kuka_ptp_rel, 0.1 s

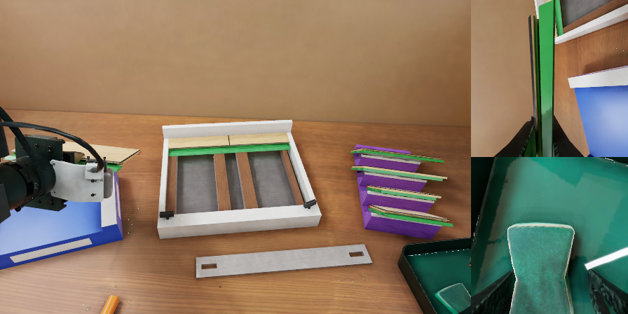R joints -54 95 45 -37 -24 -78, 209 -422 25, 37 19 -91, 42 -91 -1, 69. L joints 10 61 41 -12 15 100, 346 272 218, 86 -10 -51, -50 7 -86, 12. Camera -19 8 590, 72 0 -69, 3 -100 3

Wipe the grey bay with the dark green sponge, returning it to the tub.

R: PTP_REL {A1 -0.07, A2 -0.87, A3 0.72, A4 -1.37, A5 0.00, A6 -0.09}
R: GRIP(69.8)
L: GRIP(0.0)
